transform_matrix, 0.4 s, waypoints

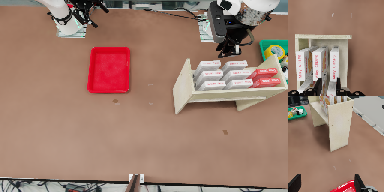R 315 -165 439, 34 69 -64, 90 -44 0, 89. L 506 299 501, 3 -1 -100, -100 -8 -3, 29. Camera 866 21 1045, -32 0 -95, -2 100 1
right matrix: 0.278 0.900 0.336 0.315 0.574 -0.436 0.693 -0.165 0.770 0.001 -0.638 0.439; gripper: 0.089
left matrix: 0.076 -0.997 0.031 0.506 -0.997 -0.076 -0.009 0.299 0.011 -0.030 -0.999 0.501; gripper: 0.029

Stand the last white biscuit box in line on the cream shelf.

right matrix: 0.278 0.900 0.336 0.315 0.574 -0.436 0.693 -0.165 0.770 0.000 -0.638 0.438
left matrix: 0.078 -0.996 0.033 0.503 -0.997 -0.078 -0.010 0.300 0.012 -0.032 -0.999 0.500
